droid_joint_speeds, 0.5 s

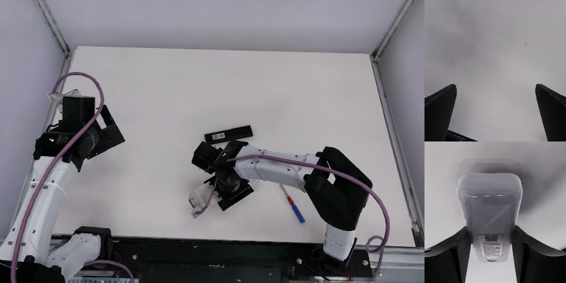R joints 59 106 71 -54 2 -67, 198 -57 31, 5 -1 -100, 81 58 4, 46. L joints -4 59 56 -50 -15 -29, 253 318 174, 60 23 -77, 47 -87 11, 92. Camera -163 6 945, 49 1 -87, 2 -100 0

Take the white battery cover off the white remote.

[0.00, -0.05, 0.08, -0.13, 0.01, -0.01, 0.29, -0.50, -0.25, -0.13, 0.08, -0.06, -0.03, 0.08]
